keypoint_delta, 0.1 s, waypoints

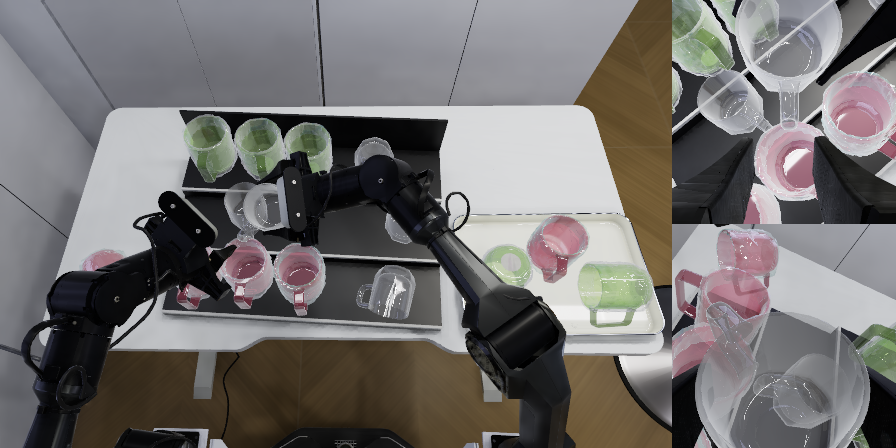R -123 642 366, -83 54 11, -12 -38 92, 75. L -190 617 291, 34 71 62, 72 22 -66, 33. Camera 881, -2 89 46, 100 2 0

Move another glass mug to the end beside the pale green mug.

R498507503495487541507518467 L500500500497499503504501497
